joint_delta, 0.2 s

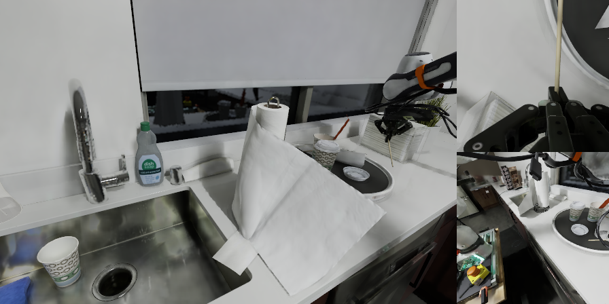R joints -33 43 5 -72 -15 129 24, 690 -423 140, 13 -26 -96, 73 68 -8, 4. Camera 142 559 438, 84 -37 -40, -39 -92 4

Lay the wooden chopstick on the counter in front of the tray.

R454495521484543454438496
